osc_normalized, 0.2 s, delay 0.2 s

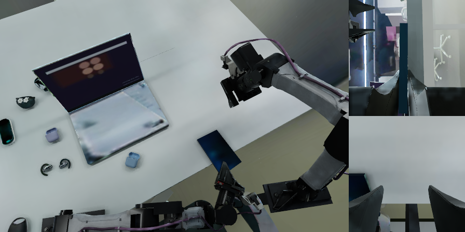R 347 -238 112, 27 10 -96, 35 -94 0, 66. L 129 -161 5, 87 -50 -1, 1 3 -100, 9. Camera -5 54 835, 40 -6 -91, -14 -99 0

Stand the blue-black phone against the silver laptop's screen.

[0.000, 0.000, 0.000, 0.000, 0.000, 0.000, -0.52, 0.039, 0.059, 0.182, -0.004, 0.073, -0.008, 1.00]
